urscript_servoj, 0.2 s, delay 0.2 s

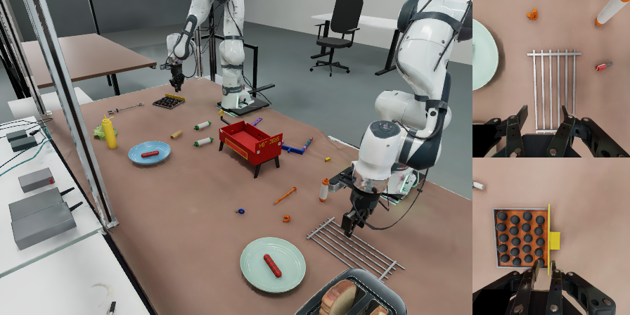R joints -21 -7 -38 -161 -5 156 14, 207 -841 83, 2 1 -100, -93 -37 -2, 23. L joints 0 0 13 -147 0 148 103, 434 633 115, 0 0 -100, -100 -1 0, 60. Camera 1126 908 806, -53 -65 -55, -78 63 0
servoj([-0.3621, -0.1152, -0.6667, -2.8071, -0.0904, 2.7311, 0.2530]) # right
rq_move(184) # right
servoj([0.0066, -0.0078, 0.2340, -2.5701, -0.0060, 2.5824, 1.8049]) # left
rq_move(73) # left

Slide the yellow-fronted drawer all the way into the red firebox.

servoj([-0.3207, 0.0328, -0.6559, -2.7879, 0.0962, 2.8267, 0.1329]) # right
servoj([0.0066, -0.0078, 0.2332, -2.5701, -0.0062, 2.5824, 1.8049]) # left
